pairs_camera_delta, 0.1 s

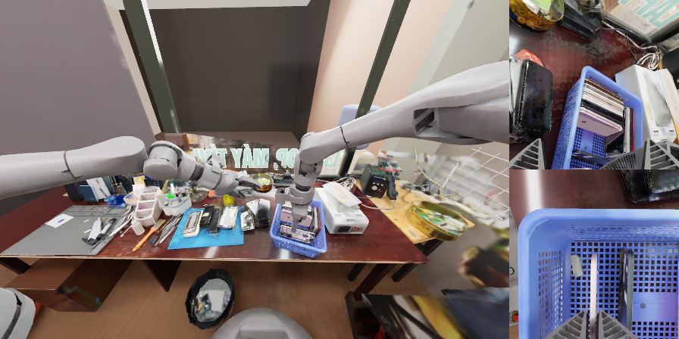R 176 269 643, 1 86 51, 32 -48 81, 7. L -15 90 590, 65 34 68, 74 -51 -44, 86. Base. Camera 667, -1 -86 -51

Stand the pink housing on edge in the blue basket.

R: position x=+0 y=+14 z=+7 rotation rx=-0.1 ry=+0.0 rz=+0.0 grip=-7 | L: position x=+0 y=+0 z=+0 grip=+1 | base forward=+0 left=+0 turn_left=+0.0
